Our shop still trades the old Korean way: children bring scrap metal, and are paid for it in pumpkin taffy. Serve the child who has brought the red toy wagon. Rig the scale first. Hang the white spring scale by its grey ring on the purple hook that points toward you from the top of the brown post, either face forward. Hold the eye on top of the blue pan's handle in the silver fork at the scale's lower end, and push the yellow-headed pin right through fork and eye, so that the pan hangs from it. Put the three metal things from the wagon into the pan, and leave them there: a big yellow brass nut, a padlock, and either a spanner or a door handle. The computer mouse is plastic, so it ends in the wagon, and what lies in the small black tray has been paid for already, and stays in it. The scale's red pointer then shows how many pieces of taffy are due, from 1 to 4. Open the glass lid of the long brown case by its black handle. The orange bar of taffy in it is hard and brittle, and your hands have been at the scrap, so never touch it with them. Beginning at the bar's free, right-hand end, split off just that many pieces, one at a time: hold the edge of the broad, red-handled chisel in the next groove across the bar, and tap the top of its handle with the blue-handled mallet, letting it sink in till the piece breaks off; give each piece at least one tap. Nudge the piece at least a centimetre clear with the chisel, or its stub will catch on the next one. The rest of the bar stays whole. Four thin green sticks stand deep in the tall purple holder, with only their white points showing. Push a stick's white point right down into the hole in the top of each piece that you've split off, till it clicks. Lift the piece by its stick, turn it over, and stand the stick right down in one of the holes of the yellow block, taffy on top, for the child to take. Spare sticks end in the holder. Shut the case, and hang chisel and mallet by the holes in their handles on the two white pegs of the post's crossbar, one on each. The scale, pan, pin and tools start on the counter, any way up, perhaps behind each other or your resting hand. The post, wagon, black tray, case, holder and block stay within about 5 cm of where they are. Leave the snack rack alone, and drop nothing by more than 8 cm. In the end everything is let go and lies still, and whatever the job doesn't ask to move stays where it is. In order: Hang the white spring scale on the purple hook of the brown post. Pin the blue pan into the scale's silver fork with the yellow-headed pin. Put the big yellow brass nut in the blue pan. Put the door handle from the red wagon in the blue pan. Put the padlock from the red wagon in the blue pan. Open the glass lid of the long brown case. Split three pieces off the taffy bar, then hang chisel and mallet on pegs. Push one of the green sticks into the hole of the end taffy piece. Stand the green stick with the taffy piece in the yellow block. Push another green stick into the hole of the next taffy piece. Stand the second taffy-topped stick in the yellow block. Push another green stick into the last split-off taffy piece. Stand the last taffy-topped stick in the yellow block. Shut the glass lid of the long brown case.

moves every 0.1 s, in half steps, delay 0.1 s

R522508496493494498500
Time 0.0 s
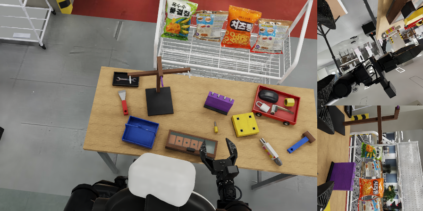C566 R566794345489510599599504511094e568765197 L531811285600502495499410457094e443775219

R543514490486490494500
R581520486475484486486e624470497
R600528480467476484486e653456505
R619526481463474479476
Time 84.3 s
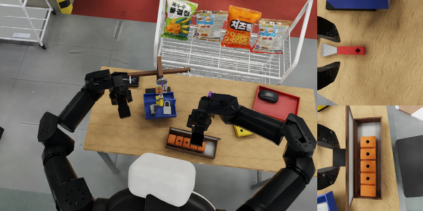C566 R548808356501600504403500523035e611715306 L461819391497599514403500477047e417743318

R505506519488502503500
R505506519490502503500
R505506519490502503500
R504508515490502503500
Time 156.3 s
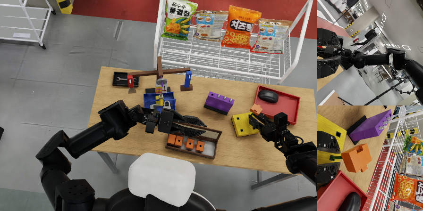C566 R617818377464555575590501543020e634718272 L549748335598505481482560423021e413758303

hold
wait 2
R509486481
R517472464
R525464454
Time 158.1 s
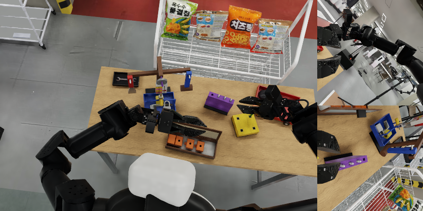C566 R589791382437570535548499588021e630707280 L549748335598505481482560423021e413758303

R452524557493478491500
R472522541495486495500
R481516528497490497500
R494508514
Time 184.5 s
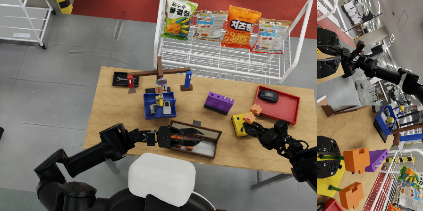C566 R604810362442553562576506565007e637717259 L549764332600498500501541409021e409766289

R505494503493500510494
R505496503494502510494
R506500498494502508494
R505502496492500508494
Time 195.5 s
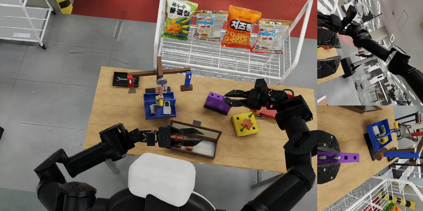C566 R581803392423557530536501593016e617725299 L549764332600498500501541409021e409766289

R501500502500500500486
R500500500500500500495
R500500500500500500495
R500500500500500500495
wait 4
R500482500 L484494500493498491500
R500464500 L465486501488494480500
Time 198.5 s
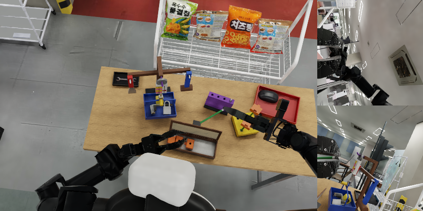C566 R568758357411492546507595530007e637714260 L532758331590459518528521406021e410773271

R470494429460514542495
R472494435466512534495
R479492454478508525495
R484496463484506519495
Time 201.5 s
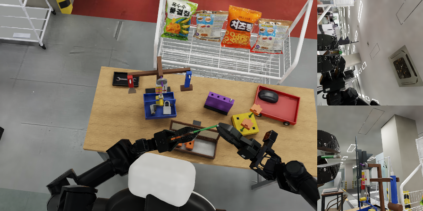C566 R561757342421482559480598504022e638716244 L544753335589459518529521407007e418777275

R505500505
R505500505
R519502493
R534506480
R546510473
R550510470
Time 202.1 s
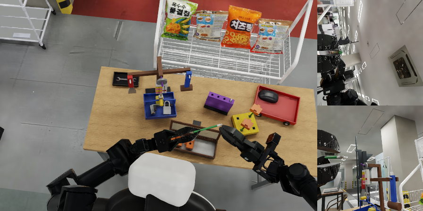C566 R568758337421482559480598504022e637716240 L544752335589459518529521407007e418777275

R542508478
R531506485
R515502494 L499510498499508513494
R508502500 L501522498497514526494
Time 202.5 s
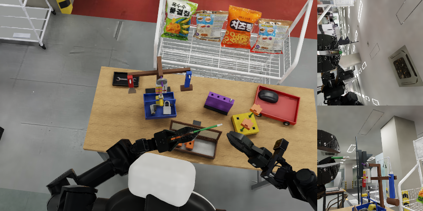C566 R572759334421482559481598504022e637716237 L545754334591463516525521406007e415774278

L497534503500522546494
L496548501500528560494
L491550511503528563494
L493556510504528565494
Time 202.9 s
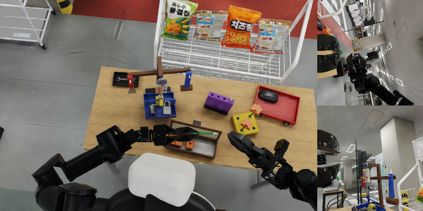C566 R573759334422482559480598504022e637716237 L544767335600503498498524403007e408764289

L493562519505526569494
L493562521505524569494e541454595
L500558521505520569494e567454598
L502558522503516570494
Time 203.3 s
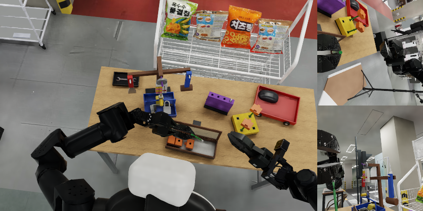C566 R573759334422482559480598504022e637716237 L542783338582554482470514406007e414752308

L507540519504510561494
L510528514502506553494
L509522504501504535494
L508520506502502522494
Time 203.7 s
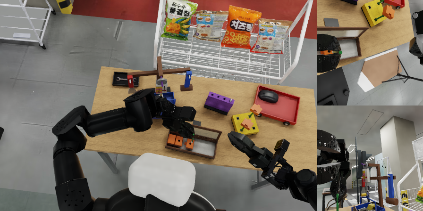C566 R573759334422482559480598504022e637716237 L544790341556580479461502408007e430743323

L501530502499500511494
L502530501
L498524501
L496512499
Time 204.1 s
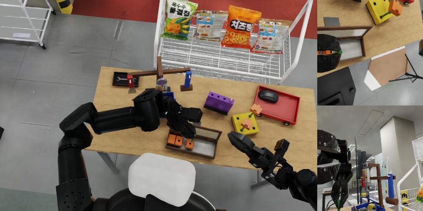C566 R573759334422482559480598504022e637716237 L544796341552583478461500408007e434741325

hold
hold
hold
hold
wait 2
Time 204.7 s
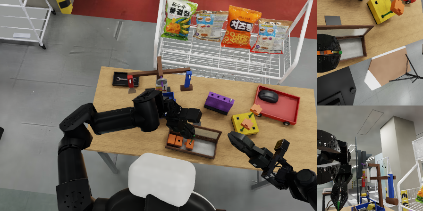C566 R573759334422482559480598504022e637716237 L543796341552583478461500408007e434742325

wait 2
L502506501
L503512503
L501518504
L501518502498500499494
L500512500
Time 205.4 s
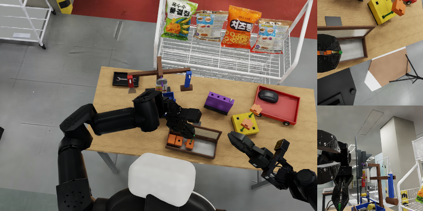C566 R573759334422482559480598504022e637716237 L544798342553582478461500408007e434742324

L498506501
hold
hold
L501510502
L502516501
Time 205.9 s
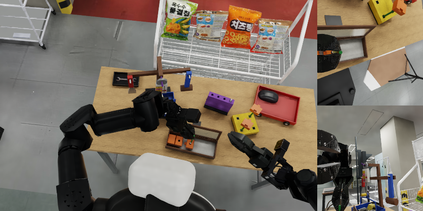C566 R573759334422482559480598504022e637716237 L544799342553582478461500408007e434743324

L502514499
L501516498
L502518499
L499514498
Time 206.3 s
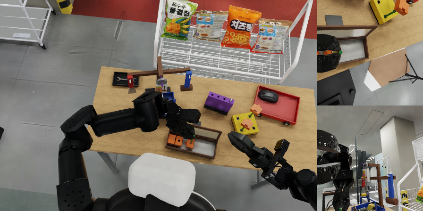C566 R573759334422482559480598504022e637716237 L544802342553582478461500408007e434744323

L499518496
L499524496
L497524497
L493528498
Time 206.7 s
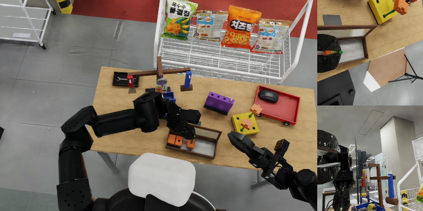C566 R573759334422482559480598504022e637716237 L545804342554581478461501408007e434745323

L495524497
L493528498
L493534496
L500500500500500500494
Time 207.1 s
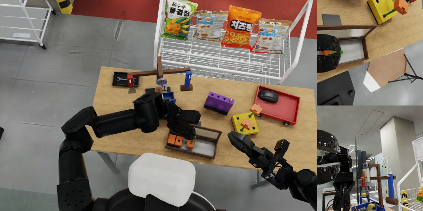C566 R573759334422482559480598504022e637716237 L546804342555581478460502408007e434745323

L500500500
L498504501
L498504501
R498498492494504510500 L498482501
R498496484489510520500 L498462501
R496498470482518532500 L502438499
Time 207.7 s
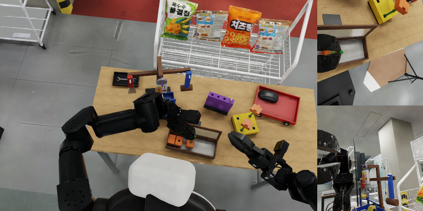C566 R573758333425479563474596502022e636715234 L545801342554581478461500408007e434744323

R494496462476524540500 L502428501
R491498461475522538500 L507430494503506487494
R491498467480518533500 L510434485504508478494
R494498477487512522500 L512424470506512461494
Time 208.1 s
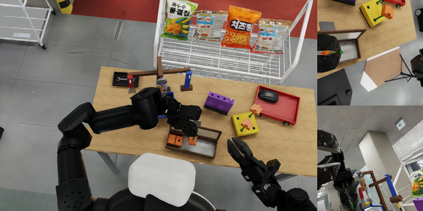C566 R572757327443472577449586494022e635715227 L546788341559577477459505409007e430743323

R495500483490508515500 L521406457507516444494
R498498494494504508500 L522402461511514437494
R499500496 L527400463515512436494e462566438
L532410472519508441494e487564446
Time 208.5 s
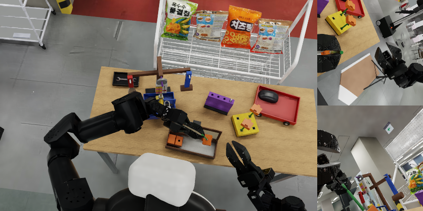C566 R572757325448472580443582492022e634715224 L552767333585547475457534417007e421751315

L539416483523506442494
L540434493523504454494
L538454502519502466494
L528468505516500475494
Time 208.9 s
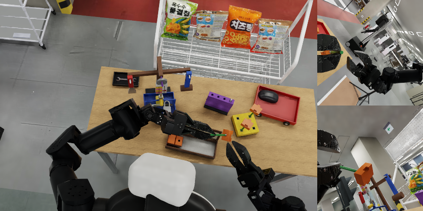C566 R572757325448472581443582492022e634715224 L561751331596517478472562427007e422760308

L521482507510500485494
L509490504504500493494
L504496501
L500498500
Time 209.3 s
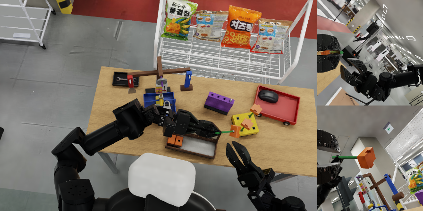C566 R572757325448472581443582492022e634715226 L563750332597513478475566429007e425762307

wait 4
R495498518502498501500
R491498534504494505500
R485492542503496503500
R480488539
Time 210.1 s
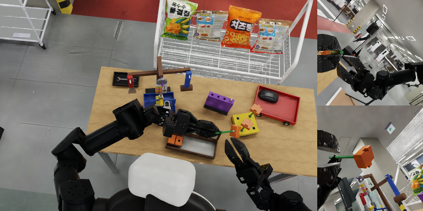C566 R570756330446470579441581491022e636716230 L563750332597513478475566429007e425762307

R479486531
R480486526
R490492515502500499478
R495494505502500499478
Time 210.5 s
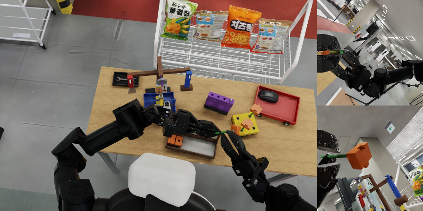C566 R566754335446470579441581491016e636716234 L563750332597513478475566429007e425762307

R501498502502500499485
R498500501500500500495
R498500501500500500495
R498500501500500500495
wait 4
L502498499500500500516
L502498499500500500516
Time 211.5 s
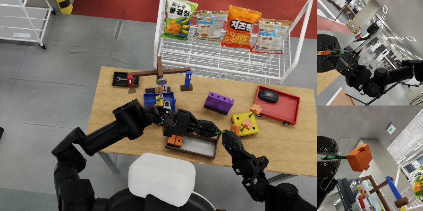C566 R567754335447469579441580492007e637716235 L563750332597513478475566429008e425762307

L500500500500500500513
L499504504501500502506
L499506504
L497506505
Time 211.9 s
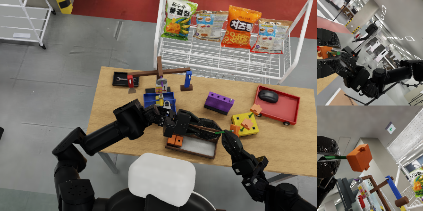C566 R566754335447469579441581492007e637716235 L563749331597512478475566429021e424762307

L497508505
L497508505
L472506510
L447502517
L431496521
L426496518
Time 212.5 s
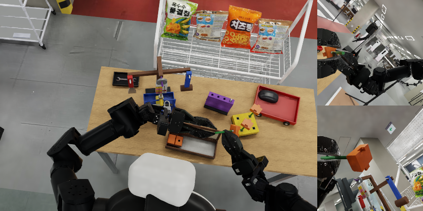C566 R566754335447469579441581492007e637716235 L554748333597513477475566430021e418760305

R518510512503498487495 L411506510
R536520525503496474495 L399514503
R574530534506496455495 L382520500e423488440
R597538535508494440495 L371518498e423482432
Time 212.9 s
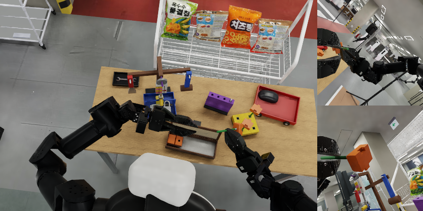C566 R575760339437482575463593492007e636716233 L530749333596513477475567430021e403755296

R619540531512496432495 L366520502
R620540521514496432495 L365520500
R620542514514498432495 L366524504
R615540510515498434495 L370524503
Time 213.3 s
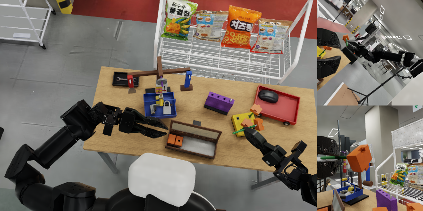C566 R596769342431506572508600499007e636715231 L506750332597512477475567430021e391749286

R605542510515498434495 L387522502
R594544511515500434495 L404520504e473474464
R580544519517500433495 L432516502e485486475
R567548525517500435495 L454514505
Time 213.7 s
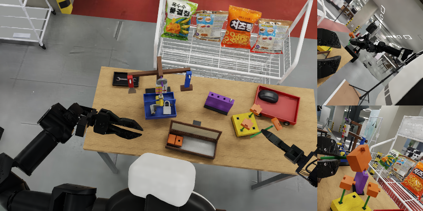C566 R616780344440532573556582510007e635715229 L487753332597513477475567430021e384742279

R546552537517500435495 L476510503
R531560543515500436495e499516504 L490508503
R506562552513500440495e504516522 L496504501
R495560564514502444495 L496504501
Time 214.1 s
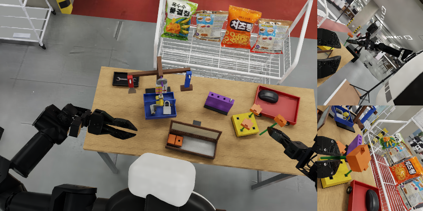C566 R625792354461548578588544516007e636716231 L484754332597513478475566430021e383741278

R483552557510500456495 L498504501
R479546543507500467495 L499504502
R487540527503500481495 L499504502
R490542509500498492495 L499504502
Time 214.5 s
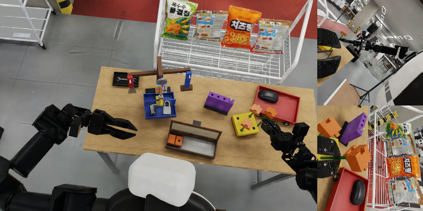C566 R621801365474551582596519519007e637717241 L484754332597513478475566430021e383741278

R502540499 L498504501
R503540495 L498504501
R505526495 L498504501
R503514495 L499504502
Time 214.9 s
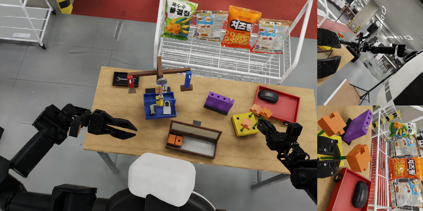C566 R621806365474551582597517519007e638717246 L484754332597513478475566429021e383741278

R503504497
R501504498
R501504498
R503504497
R501504498
R501504498
R501504498
R501504498
R501504498
hold
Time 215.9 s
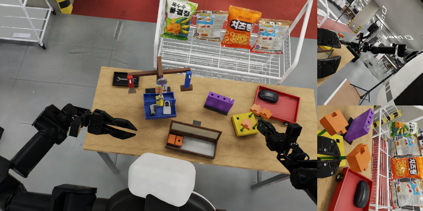C566 R622807365475551582597517519007e638717246 L484754332597513478475566429021e383741278

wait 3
R499504496
R498506494
R498510494
R499510498
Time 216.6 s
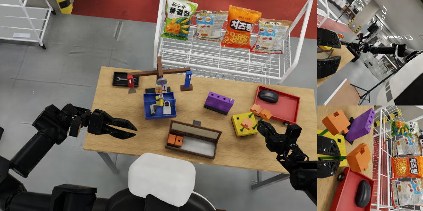C566 R621808364475551582597517519007e638717247 L484754332597513478475566429021e383741278

R500508500
R500508500
R500506500
R501506498
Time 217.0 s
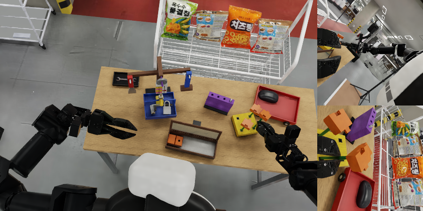C566 R621809365475551582597517519007e638717248 L484754332597513478475566429021e383741278

R502504499
R500504500
R499506498
R499506498
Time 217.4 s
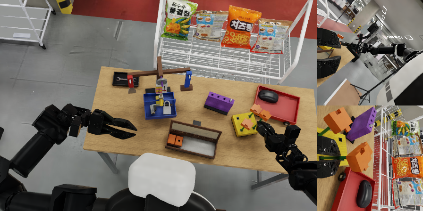C566 R622810365475551582597517519007e638717249 L484754332597513478475566429021e383741278

R499506498
R500500500
hold
hold
